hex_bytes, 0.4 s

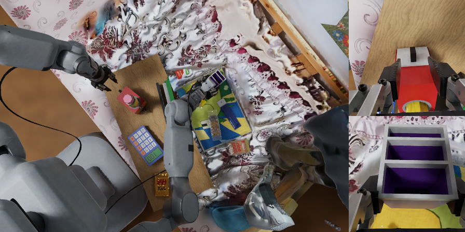R 165 1293 221, 56 67 49, 65 1 -76, 57. L -272 1192 182, 25 95 -19, 63 0 78, 34. Camera 1390, -1 100 5, 100 1 0

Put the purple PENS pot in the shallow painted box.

780803870800800800D8B800800800800800800AA5
